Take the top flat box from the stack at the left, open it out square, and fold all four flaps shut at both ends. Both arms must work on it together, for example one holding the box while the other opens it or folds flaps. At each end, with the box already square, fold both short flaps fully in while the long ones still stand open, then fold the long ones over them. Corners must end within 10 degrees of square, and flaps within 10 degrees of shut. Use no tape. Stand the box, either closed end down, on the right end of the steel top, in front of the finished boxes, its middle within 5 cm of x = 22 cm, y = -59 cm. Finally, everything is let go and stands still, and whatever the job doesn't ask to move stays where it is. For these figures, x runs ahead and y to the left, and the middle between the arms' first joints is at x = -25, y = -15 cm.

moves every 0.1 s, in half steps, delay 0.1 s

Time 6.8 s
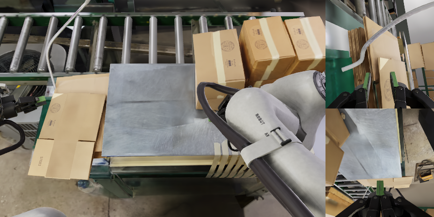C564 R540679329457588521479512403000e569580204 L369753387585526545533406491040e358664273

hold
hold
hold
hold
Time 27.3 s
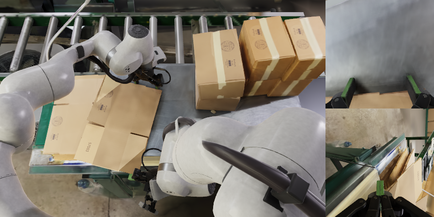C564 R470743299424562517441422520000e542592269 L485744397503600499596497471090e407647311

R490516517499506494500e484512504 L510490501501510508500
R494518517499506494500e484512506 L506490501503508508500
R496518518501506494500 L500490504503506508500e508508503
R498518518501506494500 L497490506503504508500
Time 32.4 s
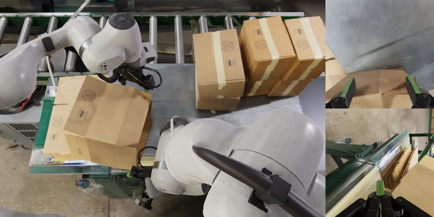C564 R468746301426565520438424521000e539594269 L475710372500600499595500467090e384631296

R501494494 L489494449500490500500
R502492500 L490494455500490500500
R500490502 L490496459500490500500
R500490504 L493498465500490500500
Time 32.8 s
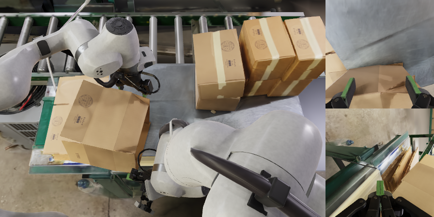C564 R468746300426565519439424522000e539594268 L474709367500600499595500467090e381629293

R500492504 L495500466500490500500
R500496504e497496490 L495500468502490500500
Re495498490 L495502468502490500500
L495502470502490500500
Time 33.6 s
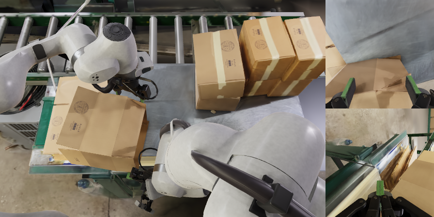C564 R469745300426564520440423522000e538593267 L472709363499600499595501467090e378628291

L501504490500490498500
L503504490500490498500
L503504492502492498500
L501504494
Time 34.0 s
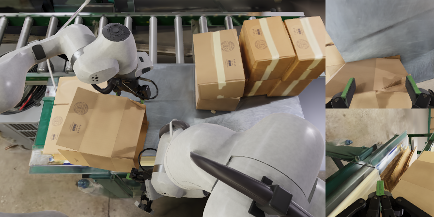C564 R468745300426564520440423522000e538593267 L472709362500600499595500470090e378627290

L500504498
L498504500
hold
hold
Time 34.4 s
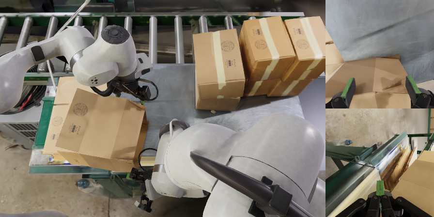C564 R469745300426564520440423522000e538593267 L472709361500600500596500472090e378625289

hold
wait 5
R503490488503490506500 L509498527496500484500
R506478475505482514500 L513496553491498469500
R511470465506476520500 L502502564488498455500
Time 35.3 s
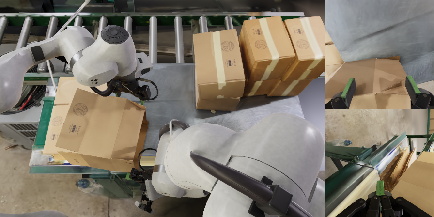C564 R468744299424562517441422519000e539593267 L473708363503600500596497473090e377627289

R518462462506476522500 L488514565485500445500
R518442476508482525500 L461526550485500445460
R511422493509490529500 L443532538485500445460
R508414503511496529500 L440530526487502451460
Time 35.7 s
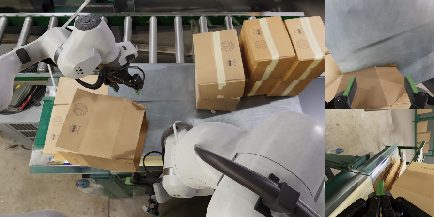C564 R468739295415552510449415512000e541592267 L467711372524597494594475477075e371635286

R513430533510498523500 L440532522489502451460e446588459
R520450558510500517500 L439532518491502453460e456576460
R521468570509502511500 L447530517492502459460
R509482571507504507500 L443532515494502458460
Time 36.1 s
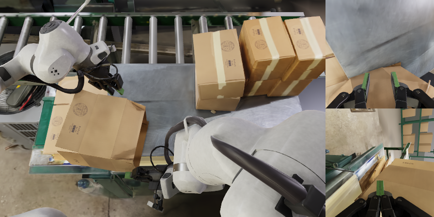C564 R470731301410542512459409509000e546589267 L455716374545589489587454480032e363646280

R490492565504504504500 L441534516494502458467e477554474
R477498556 L445536515494502458478e484544479
R465504550502504500500 L439540512494502458489
R458512544502506498500 L434542508494502458500
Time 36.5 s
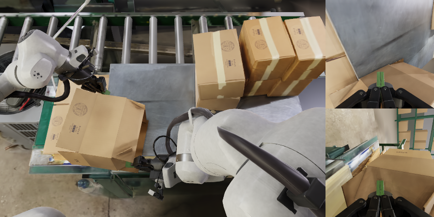C564 R468727309409539515462408508000e547589269 L444722375560579486577438484000e359652275

R459520538502506496500 L442536508496502460500e493542489
R464522542501508494500 L445534489494502454500e490546483
R468524545501508494500 L443532475491502451500
R481524558503510494500 L455522452491502449500
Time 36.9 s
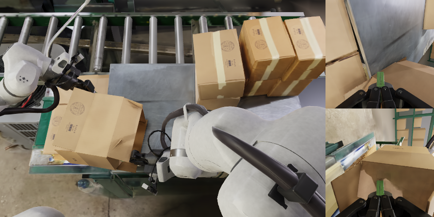C564 R463727314409538517463407507000e545591270 L435728375575565486564424489000e357657270

R493522569503512492500 L469510431491504445500e479554452
R523522576505516491500 L493500426494504456500e479526452
R550522580505520491500 L507494429499506470500
R570520580507524493500 L517488430503508486500
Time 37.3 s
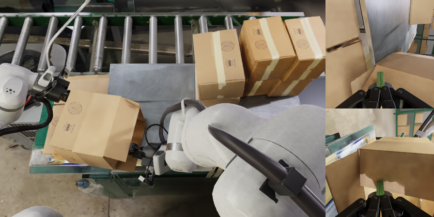C564 R464727323410539522462408507000e545592271 L430732366587546485546411495000e354662264

R558520559505518493500 L519482448503508494500e490458481
R563518550507518493500e522502520 L529484451504506496500e493446485
R569516546509518493500 L535492450504506500500
R583514550513520493500 L541496444504508504500
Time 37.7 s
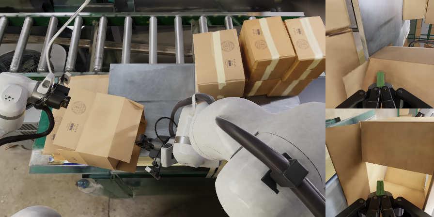C564 R473728331413540531461408510000e547592273 L433730360589542485542409494000e352660260

R568510538511516493500 L531494451502508504500
R566506544511518493500 L526494453502506502500e497448488
R567500552514520495500 L520494456e497450486
R574498561515522493500 L520496454
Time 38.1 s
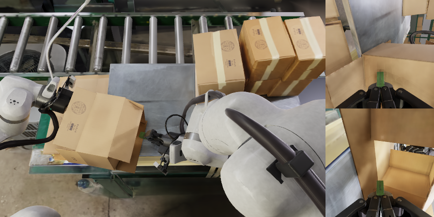C564 R482730338418541539460409510000e550592275 L438730355589543484542410494000e352656259

R559498549514516495500 L514496460504506502500
R552496557514518495500 L506496453504506502500
R543496570513518493500 L499496446504504502500
R540498581515520493500 L494496440504504500500
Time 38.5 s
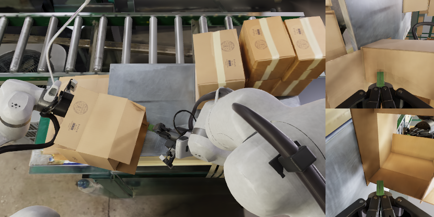C564 R490730346422541548459409511000e551592276 L439730351588544483543410494000e351652256

R529500592513518491500 L473496430504504500500e489460449
R517508599511516491500 L453496426504504500500e490458439
R511516589507512489500e499528536 L449494431504506502500
R487524570505508489500e493530537 L437492432504506502500
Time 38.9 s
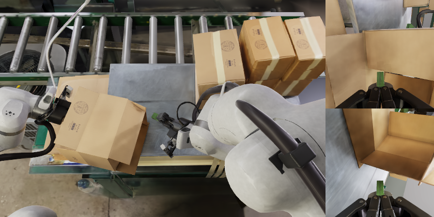C564 R493726358426538555460409509000e552593278 L434731343589544485543410495000e349650249

R469528551503506490500 L431490430502508500500
R451528539503504492500 L423490431502510500500
R458528526501502492500 L442492443502510498500
R467528507501500492500 L444492439502510498500
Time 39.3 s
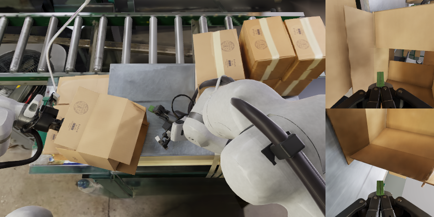C564 R487726364427538556460409508000e551595280 L422730336588545487544410494000e348646240

R473528491499500492500 L446492435502510498500
R472524479499500492500 L437492428502510498500
R478522482501500492500 L452490438502510498500
R483520469499498492500 L455490428502510498500
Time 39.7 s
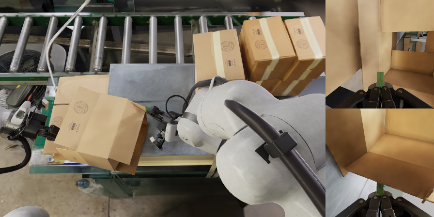C564 R483727362426538555460409509000e549596281 L413730330589544487544410494000e348644233

R488520457497494492500 L462492417502512498500
R490520443497492494500 L463492403500512500500
R493516452497492494500 L472494416500510500500
R483510453498490496500 L483494409502510500500e510476439
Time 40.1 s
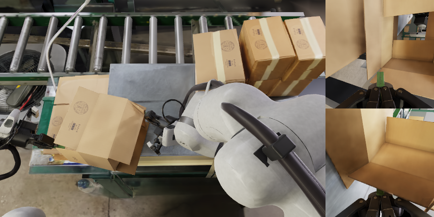C564 R480729356424540552459409510000e548596280 L407730321589543487543410494000e349641226

R474502456498488498500 L494496398502512502500
R466498457498488498500 L502498393502512502500
R456498462498486500500 L531498401502512502500
R447498467496486500500e500502504 L558498414502512502500
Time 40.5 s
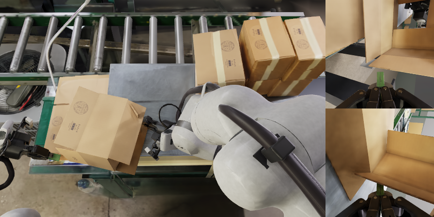C564 R476730351421540547459409508000e547596279 L406729310589543487543410495000e351639217

R452498478496488500500e501504506 L566498433502512502500
R458500480494488501500 L570502475502510504500
R466506479492488499500 L569504509502510504500
R477510474492490499500 L554506543501508506500
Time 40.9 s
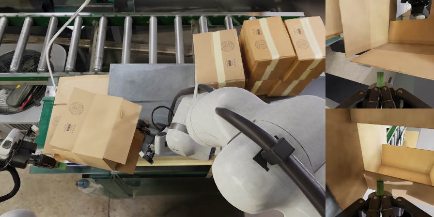C564 R468728346417538541461408507000e547596279 L416728305590542486541409493000e352637214

R485512469494492497500 L543506568499508506500
R494512474494494497500 L529504568498508504500
R527512469496496496500 L528500560498506500500
R559508464496496496500 L531496549
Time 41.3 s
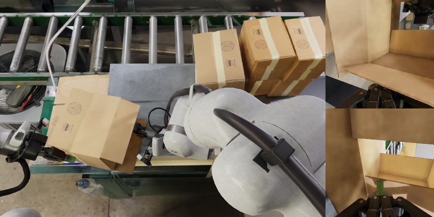C564 R466729342416539537461408507000e547596279 L421730313587546483545411492000e350637222

R585502460496496496500 L538492543
R573492469 L531492531
R575474467498496500500 L537490525
R577464463496494500500 L540490522
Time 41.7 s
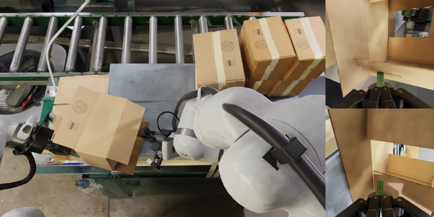C564 R476731338416542534458409508000e551594278 L425730317587546483545411492000e349639227

R578458458496492500500 L544490522
R569458463496494500500 L542490516
R551450469498494500500 L538490514
R533446471 L531492513
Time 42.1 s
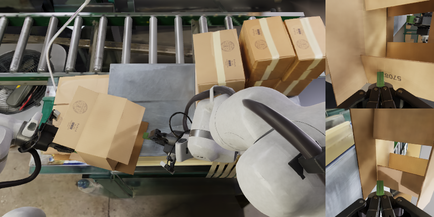C564 R486727334415543530457410508000e556589274 L429730319588545483545411492000e349640229

R524446476498496500500 L527492511
R520450478 L525492512
R520458482498496498500 L523492510
R523468486 L521490508
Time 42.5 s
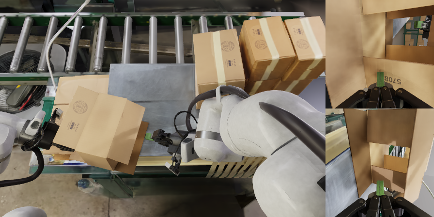C564 R487720331413542528459409508000e559585269 L431730321588545483545411492000e349641230

R523474490 L521490508
R521478492 L521490508
R521480492497500494500 L521490508
R520480494 L521490508
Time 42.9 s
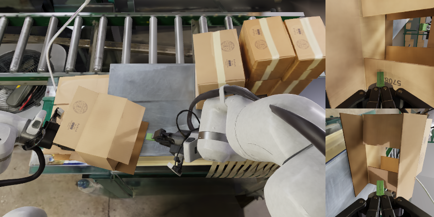C564 R488716329413542526459409508000e562583265 L431730321588545483545411492000e349641231

R518486496 L519490506
R518490498 L519490506
R516496498 L517490506
R516498500 L516490504
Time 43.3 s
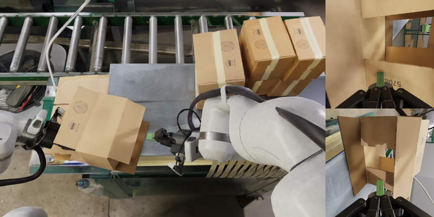C564 R489715329413542526459409509000e563582263 L432730321588545483544411492000e348642232

R514500501 L515492505
R514500503 L508494503
R510498501 L504496502
R506498499
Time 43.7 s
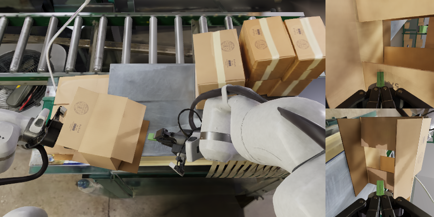C564 R490715329414544526457410509000e563581263 L434729322588544483543410492000e348643232

L496500498
L494502497
L494502497
L494502497
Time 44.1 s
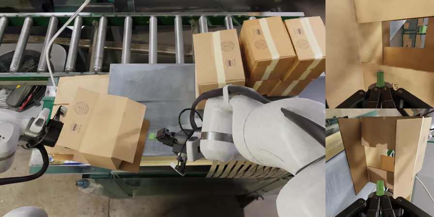C564 R491714329414544526457410509000e564581262 L434729322588543483543410492000e348643232

L494502497
L496500496
L498500496
L498500496
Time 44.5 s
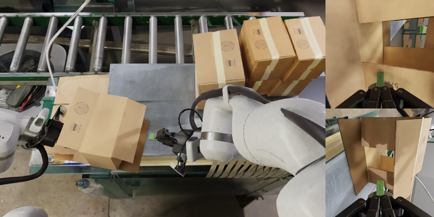C564 R491714329414544526457410509000e564581262 L434729322588543483543410492000e348643232

hold
hold
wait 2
R470506505500498502500
R440510508500496504500
